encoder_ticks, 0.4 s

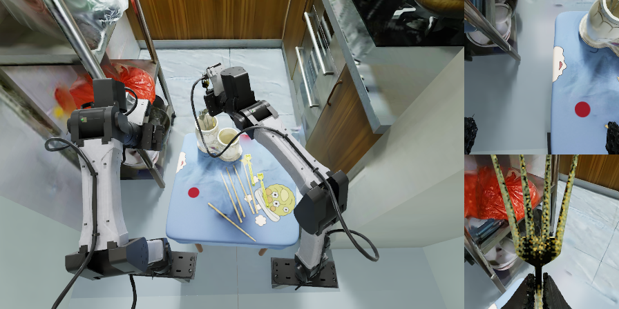R joints 36 108 108 -25 -2 -1, 455 107 320, 71 55 -43, 61 -79 0, 9. L joints 12 77 99 -83 6 11, 280 273 304, 48 0 -87, -2 -100 -1, 94. Camera -102 19 869, 52 1 -85, 5 -100 2
2454,3272,3276,1758,2025,2036,9,2181,2926,3174,1104,2116,2175,94

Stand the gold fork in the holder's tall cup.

2474,3316,3359,1797,2049,2047,2,2181,2926,3174,1104,2116,2175,94
